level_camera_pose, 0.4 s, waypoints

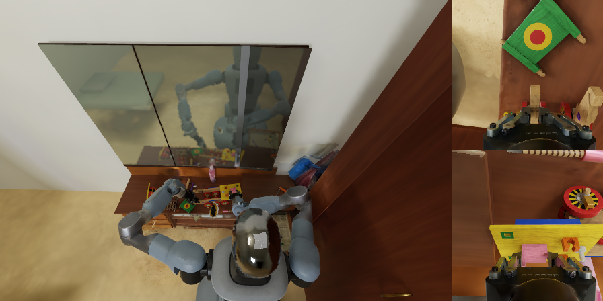R 55 1245 678, -10 63 77, -99 0 -14, 40. L -207 1271 604, 49 87 7, -13 0 99, 14. Camera 1340, 0 75 66, 100 0 0
R514811419490563577401500486040 L448818401549587507487500599014

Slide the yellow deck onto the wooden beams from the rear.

R511812419490564576401500487000 L448818401549587507486500599000
